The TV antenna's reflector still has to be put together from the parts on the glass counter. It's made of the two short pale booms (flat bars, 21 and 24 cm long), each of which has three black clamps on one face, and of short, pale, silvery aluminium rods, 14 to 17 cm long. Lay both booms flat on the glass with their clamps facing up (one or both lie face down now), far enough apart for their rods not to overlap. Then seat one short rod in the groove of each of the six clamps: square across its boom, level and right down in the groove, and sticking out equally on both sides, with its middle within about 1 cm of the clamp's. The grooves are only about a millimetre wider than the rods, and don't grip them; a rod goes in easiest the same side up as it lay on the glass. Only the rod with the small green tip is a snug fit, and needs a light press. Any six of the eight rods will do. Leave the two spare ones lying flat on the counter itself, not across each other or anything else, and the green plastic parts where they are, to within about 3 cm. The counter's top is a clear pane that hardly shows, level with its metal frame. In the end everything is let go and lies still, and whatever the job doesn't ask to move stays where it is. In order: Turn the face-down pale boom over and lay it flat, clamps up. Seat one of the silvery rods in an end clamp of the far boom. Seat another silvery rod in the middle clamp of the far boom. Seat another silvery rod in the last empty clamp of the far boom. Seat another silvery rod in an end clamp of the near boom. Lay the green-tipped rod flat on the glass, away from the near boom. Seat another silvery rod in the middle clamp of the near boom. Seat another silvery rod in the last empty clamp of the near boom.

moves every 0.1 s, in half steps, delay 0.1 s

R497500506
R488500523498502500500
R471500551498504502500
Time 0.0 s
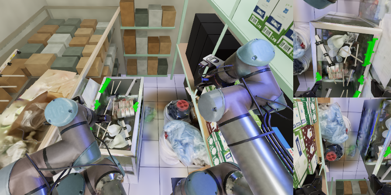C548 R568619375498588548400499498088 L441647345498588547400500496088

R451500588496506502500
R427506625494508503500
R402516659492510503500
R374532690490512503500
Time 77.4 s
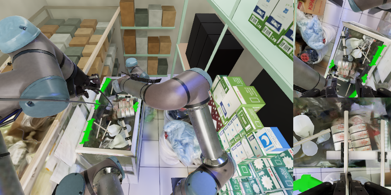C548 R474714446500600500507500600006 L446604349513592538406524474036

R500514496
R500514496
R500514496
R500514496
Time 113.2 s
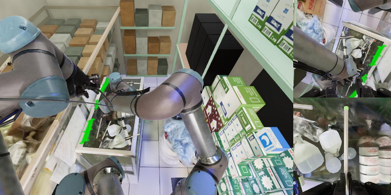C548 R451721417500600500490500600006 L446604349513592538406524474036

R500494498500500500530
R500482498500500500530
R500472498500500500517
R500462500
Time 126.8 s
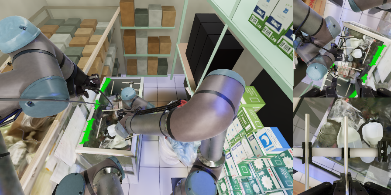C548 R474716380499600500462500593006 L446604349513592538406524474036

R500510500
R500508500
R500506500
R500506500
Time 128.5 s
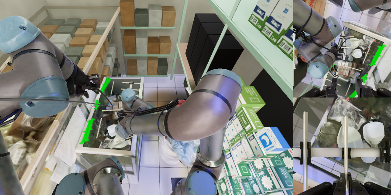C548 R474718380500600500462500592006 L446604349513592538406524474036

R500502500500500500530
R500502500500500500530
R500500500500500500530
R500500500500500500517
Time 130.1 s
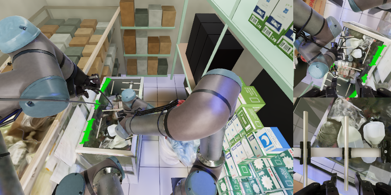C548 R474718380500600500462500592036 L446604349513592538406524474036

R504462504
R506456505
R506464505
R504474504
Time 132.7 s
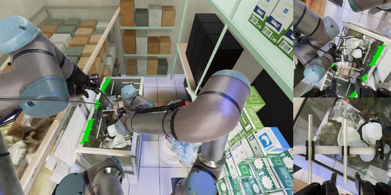C548 R474712381500600500460500592036 L446604349513592538406524474036

R400494530500442500500
R376494534500428500500
R356496536500416500500
R340498536500406500500
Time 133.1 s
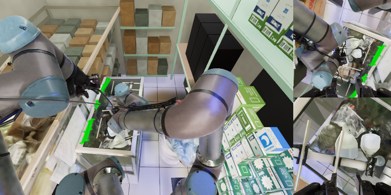C548 R462711384500600500438500579036 L446604349513592538406524474036

R330502533500400500500
R326504529500396500500
R329508523500398500500
R335510518500402500500
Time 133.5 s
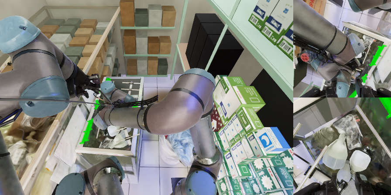C548 R442712388500600500412500547036 L446604349513592538406524474036

R350512511500408500500
R369512507500420500500
R391510503500434500500
R419508502500450500500
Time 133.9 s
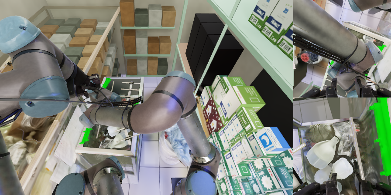C548 R424713389500600500401500511036 L446604349513592538406524474036

R448506501500468500500
R470504501500482500500
R484502500500490500500
R492500501
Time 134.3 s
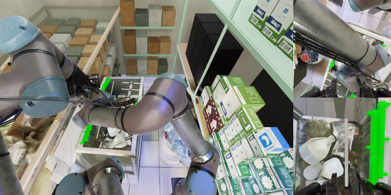C548 R418714389500600500400500499036 L446604349513592538406524474036

R496500502
hold
hold
hold
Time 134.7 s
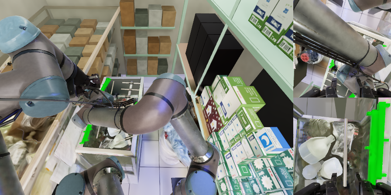C548 R418714389500600500400500497036 L446604349513592538406524474036

hold
hold
R500510500500500500490
R502520500500500500490
R502528500500500500490
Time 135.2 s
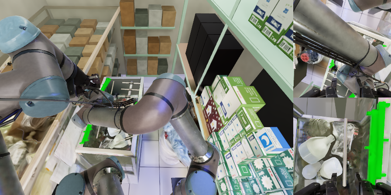C548 R418714389500600500400500497036 L446604349513592538406524474036

R502536500
R502530500
R502530500
R502530500
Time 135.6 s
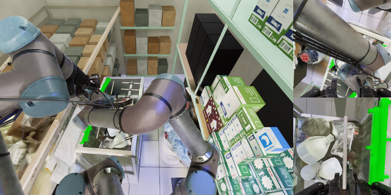C548 R418718389500600500400500497026 L446604349513592538406524474036

R504528500
R504522500
R504514500
R504508500500500500492
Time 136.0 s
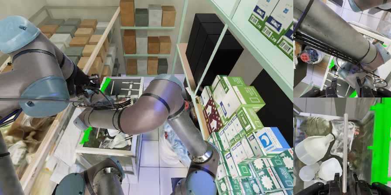C548 R418721389500600500400500497026 L446604349513592538406524474036

R502506500500502500492
R502504500500502500474
R502504500500502500474
R502494500500500500481
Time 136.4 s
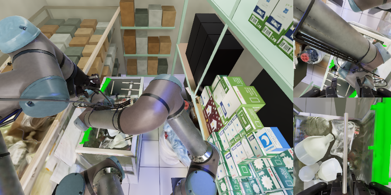C548 R418721389500600500400500497018 L446604349513592538406524474036

R502484500500500500482
R502476500500500500494
R502468500500500500494
R500462500500500502494
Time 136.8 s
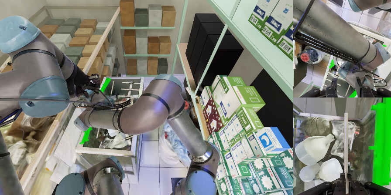C548 R418721389501600500400501498006 L446604349513592538406524474036

R498460502
R498458500
R498458500
R498466500
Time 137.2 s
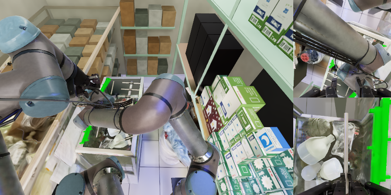C548 R418716389500600500400500498006 L446604349513592538406524474036

R498474502
R498482502
R496488502
R496490500
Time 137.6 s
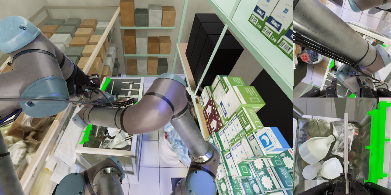C548 R418714389500600500400500498006 L446604349513592538406524474036

R496492500
R498492500
R498494500
hold
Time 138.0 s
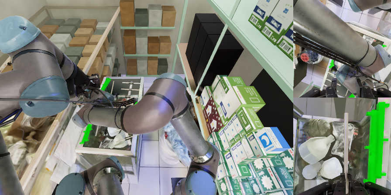C548 R418713389500600500400500498006 L446604349513592538406524474036

hold
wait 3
R506502503500504498494
R518502506500514498494
R539502514500528498494
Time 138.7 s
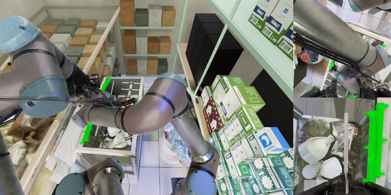C548 R418713389500600500400500498006 L446604349513592538406524474036

R564502523500546500494
R592502529500564500494
R613502532500580500494
R631504533500594500494
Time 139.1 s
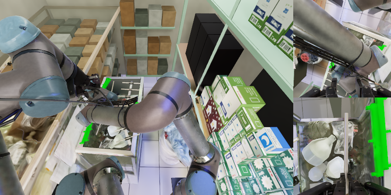C548 R426713392500600500402500519006 L446604349513592538406524474036

R645504533500604500494
R652506529500608500494
R654506524500610500494
R651506517500606500494
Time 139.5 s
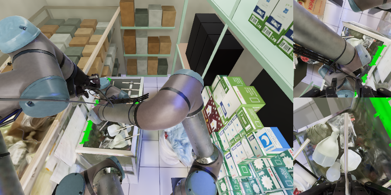C548 R443713396500600500419500558006 L446604349513592538406524474036

R641506512500600500494
R628506509500590500494
R606506505500574498494
R580506502500556498494
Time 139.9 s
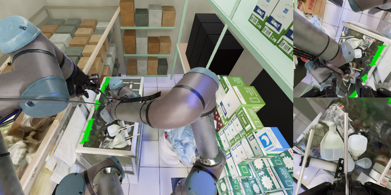C548 R459714397500600500448500586006 L446604349513592538406524474036

R552504501500536498494
R532504501500520500494
R518502500500510500494
R510502501
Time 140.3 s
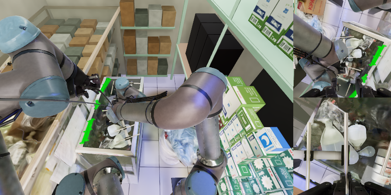C548 R465714398500600500461500592006 L446604349513592538406524474036

R506502501
R504502500
hold
hold
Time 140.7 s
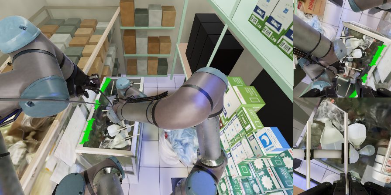C548 R466714398500600500462500592006 L446604349513592538406524474036

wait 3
R500502500
R500504500
R500506500
R500508500
R502510500
R502510500
R502510500
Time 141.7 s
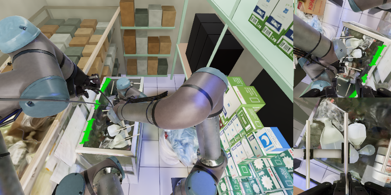C548 R466715398500600500462500592006 L446604349513592538406524474036

R502510500
R500510500
R500510500
R500510498
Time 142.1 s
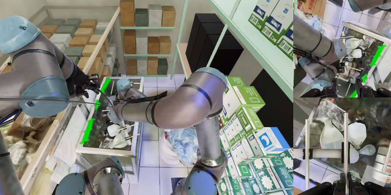C548 R466716398500600500462500592006 L446604349513592538406524474036

R500510498
R500510498
R500508498
R500506500
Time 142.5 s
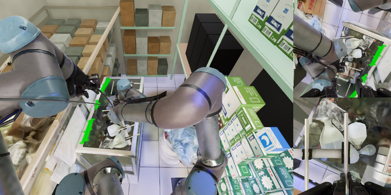C548 R466716398500600500462500592006 L446604349513592538406524474036

R500506500
R500504500
hold
hold
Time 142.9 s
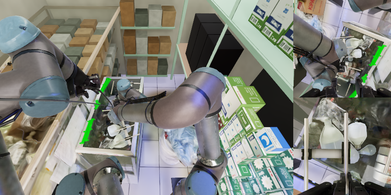C548 R466717398500600500462500592006 L446604349513592538406524474036

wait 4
R500502500
R500504500
R500506500
R500506500
R500506500
R500504498
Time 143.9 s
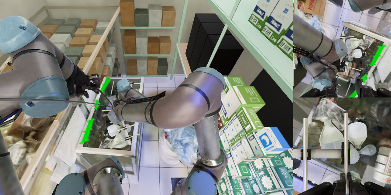C548 R466718398500600500462500592006 L446604349513592538406524474036

R500504498500502500530
R502502498500502500530
R502502498500502500530
R502502498500500500530
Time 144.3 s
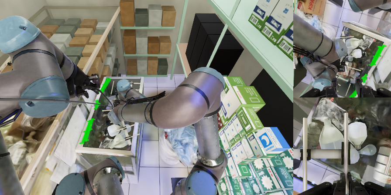C548 R466718398500600500462500593019 L446604349513592538406524474036

R500502500500500500517
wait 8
R500494500
R500492500
R502482500500500500524
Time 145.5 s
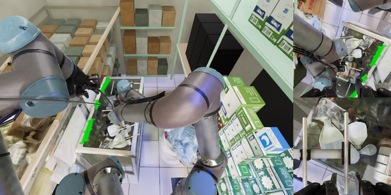C548 R466718398500600500462500593036 L446604349513592538406524474036

R504472500500500500524
R506462503500500500524
R508456503500500500524
R506464503500500500508
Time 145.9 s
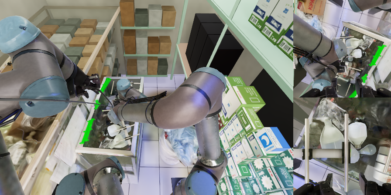C548 R466715398500600500462500593060 L446604349513592538406524474036

R506474503
R504484502
R504490502
R502494502
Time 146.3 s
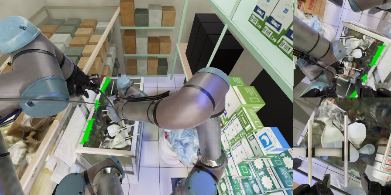C548 R467712398500600500462500592060 L446604349513592538406524474036

R502496502
hold
hold
hold
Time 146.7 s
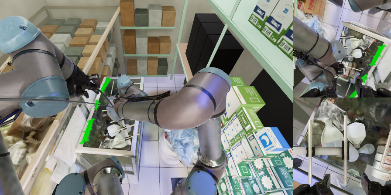C548 R467712398500600500462500593060 L446604349513592538406524474036

hold
R503484512
R513440546
R533376588
R562312623
R558334604
R580306609
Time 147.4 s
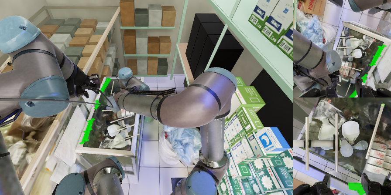C548 R471696409500600500462500593060 L446604349513592538406524474036

R589304595
R585324579
R565370555
R543418532
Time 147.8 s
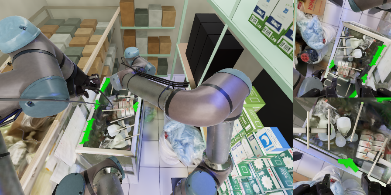C548 R481675420500600500462500593060 L446604349513592538406524474036

R524456517
R511480507
R504492502
hold
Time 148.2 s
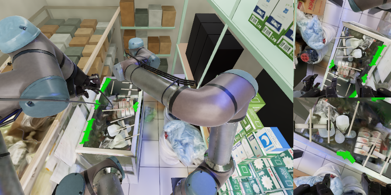C548 R485669422500600500462500593060 L446604349513592538406524474036

R496506498
R494508497
R494508497
R496508498
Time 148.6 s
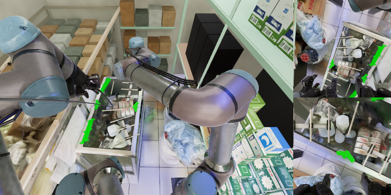C548 R484668423500600500462500593060 L446604349513592538406524474036

R496508496
R498506498
R500504498
hold
